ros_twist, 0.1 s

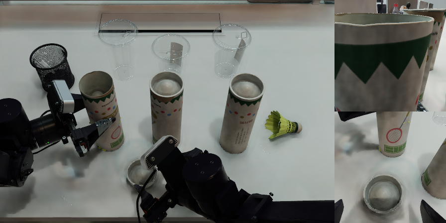R 309 43 68, 58 64 -50, 75 -67 0, 83. L 431 151 118, 47 -88 -4, -88 -47 -1, 65. Camera -4 9 702, 59 1 -81, 1 -100 -1

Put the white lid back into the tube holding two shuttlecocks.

right_twist: {linear: {x: 0.000, y: 0.000, z: 0.000}, angular: {x: 0.00, y: 0.00, z: 0.00}}
right_gripper: {position: 0.084}
left_twist: {linear: {x: 0.000, y: 0.000, z: 0.000}, angular: {x: 0.00, y: 0.00, z: 0.00}}
left_gripper: {position: 0.024}
